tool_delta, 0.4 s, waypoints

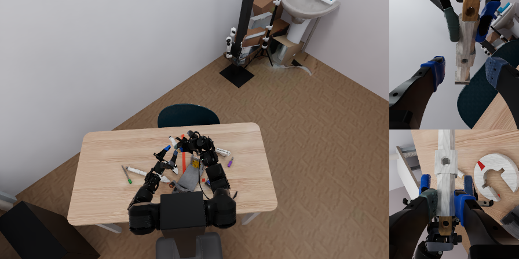R -101 1118 540, -77 63 9, 62 78 -11, 19. L -132 1143 543, 52 -29 81, 62 77 -12, 48. Camera 1334, -1 86 51, 100 1 0

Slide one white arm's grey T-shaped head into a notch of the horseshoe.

R500500500500501500482 L487501514499497502501
